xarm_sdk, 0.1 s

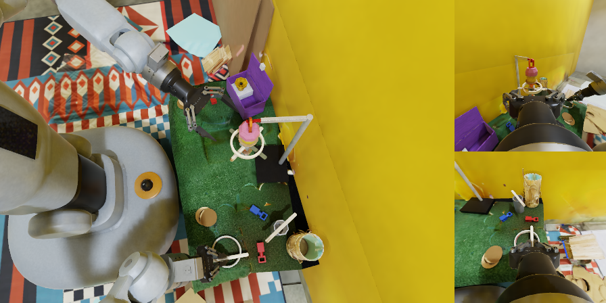R 414 -280 20, 59 -2 -81, -3 -100 0, 9. L 480 39 243, 66 -69 -31, -72 -69 -1, 99. Camera 422 -247 848, 7 34 -94, 98 -19 0
right.set_servo_cartesian([414.5, -280.4, 20.1, -179.9, -36.0, -2.0])
right.set_gripper_position(77)
left.set_servo_cartesian([480.0, 39.0, 243.3, -178.6, -72.1, -47.6])
left.set_gripper_position(830)

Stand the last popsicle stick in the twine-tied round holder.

right.set_servo_cartesian([414.5, -280.2, 33.4, -179.9, -35.9, -2.0])
right.set_gripper_position(39)
left.set_servo_cartesian([479.9, 38.8, 243.1, -178.5, -72.2, -47.7])
left.set_gripper_position(850)
